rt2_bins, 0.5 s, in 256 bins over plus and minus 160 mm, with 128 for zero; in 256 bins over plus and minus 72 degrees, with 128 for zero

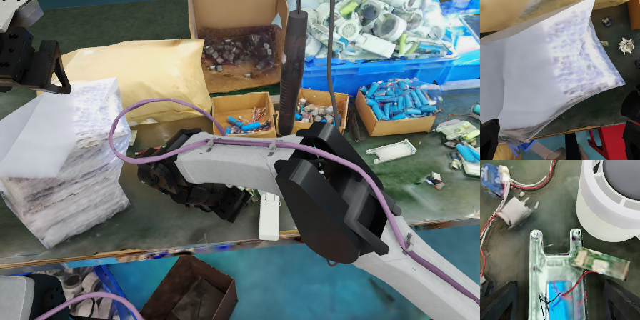R 308 76 16, 50 -35 -79, -63 -78 -6, 63. L 272 353 314, 45 0 -89, -2 -100 -1, 90. Camera -81 4 569, 66 10 -75, 9 -99 -4

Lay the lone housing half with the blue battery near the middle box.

0 128 128 128 128 128 128 93 128 128 128 128 128 128 0
